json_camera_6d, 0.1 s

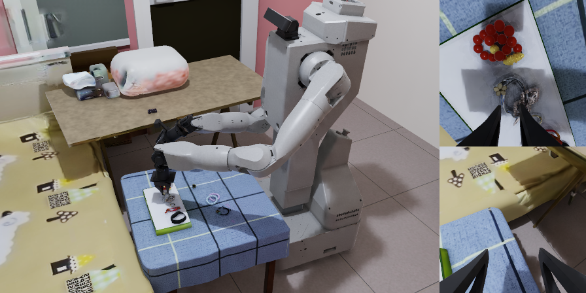R -303 -6 2059, -79 47 40, 9 -56 83, 58. L -244 200 1917, 2 79 61, 100 4 -8, 21. Camera 1322, 0 -83 -56
{"right": {"position": [-0.303, -0.006, 2.059], "rotation": [-0.612, -0.684, -0.396, 0.089, -0.558, 0.825], "gripper": 0.058}, "left": {"position": [-0.244, 0.200, 1.917], "rotation": [0.086, -0.612, 0.786, 0.996, 0.036, -0.081], "gripper": 0.021}}

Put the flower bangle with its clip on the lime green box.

{"right": {"position": [-0.303, -0.006, 2.059], "rotation": [-0.612, -0.684, -0.396, 0.089, -0.558, 0.825], "gripper": 0.059}, "left": {"position": [-0.247, 0.160, 1.869], "rotation": [0.080, -0.608, 0.790, 0.997, 0.047, -0.065], "gripper": 0.055}}
